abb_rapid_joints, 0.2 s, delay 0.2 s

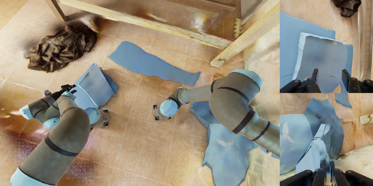R joints -54 -76 49 -53 -66 -24, -267 -771 507, 38 -23 -90, 77 -46 44, 9. L joints 141 -108 152 -139 -145 174, 232 423 164, 66 -48 -57, 48 -32 82, 50. Camera -113 -10 980, 30 -8 -95, -11 -99 5
T_ROB_R: MoveAbsJ [-53.5,-76.0,49.0,-53.5,-66.3,-23.8], vmax, fine, tool0;
T_ROB_R: g_MoveTo 8.6;
T_ROB_L: MoveAbsJ [140.6,-107.9,151.6,-138.6,-144.8,173.8], vmax, fine, tool0;
T_ROB_L: g_MoveTo 49.7;

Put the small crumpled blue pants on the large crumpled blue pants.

T_ROB_R: MoveAbsJ [-64.0,-71.6,54.1,-57.8,-68.5,-34.9], vmax, fine, tool0;
T_ROB_R: g_MoveTo 0.0;
T_ROB_L: g_MoveTo 49.6;
